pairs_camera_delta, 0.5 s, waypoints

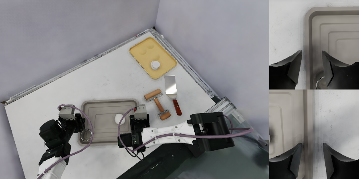R 28 190 712, 0 -33 95, 100 -5 -2, 46. L -305 164 684, 0 -48 88, 100 -3 -1, 46. Camera 759, 0 -36 -93

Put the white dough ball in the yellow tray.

R: position x=-63 y=-40 z=-59 rotation rx=-5.8 ry=-12.0 rz=-34.6 grip=+39 | L: position x=-29 y=+123 z=-96 rotation rx=-16.3 ry=-0.4 rz=-0.9 grip=-1
